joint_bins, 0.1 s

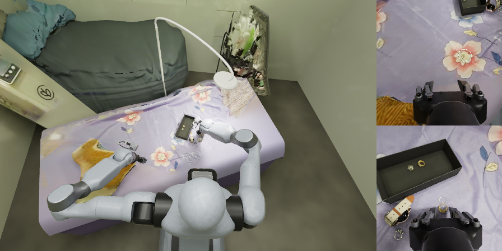R joints 21 81 -95 55 99 -34 5, 670 -36 28, 41 10 -91, 68 -70 22, 32. L joints 58 -2 2 -114 -79 42 -5, 390 363 117, 34 -16 -93, -42 -91 0, 61. Camera -123 40 1439, 51 1 -86, 3 -100 1

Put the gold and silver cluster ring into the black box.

129 129 124 128 131 130 128 93 128 128 128 128 128 128 128 177
